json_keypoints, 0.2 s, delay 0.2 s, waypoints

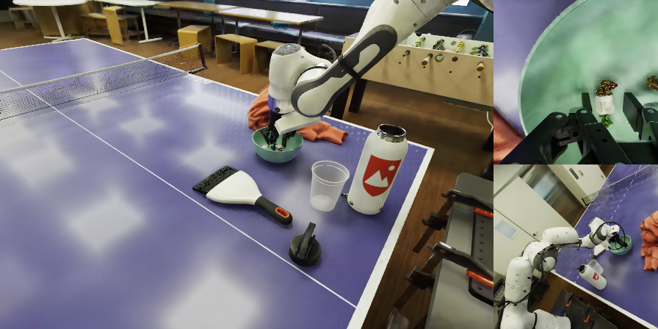R 714 -122 21, 9 -20 -98, 50 86 -13, 38. Camera 328 588 506, 48 -65 -58, -79 -61 2
{"arm": {"points": [703.7, -98.5, 137.8, 699.5, -146.9, 24.2, 728.4, -97.2, 16.8]}}

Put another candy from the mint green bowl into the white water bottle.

{"arm": {"points": [703.5, -97.0, 139.6, 708.7, -129.1, 23.7, 719.0, -111.7, 21.1]}}
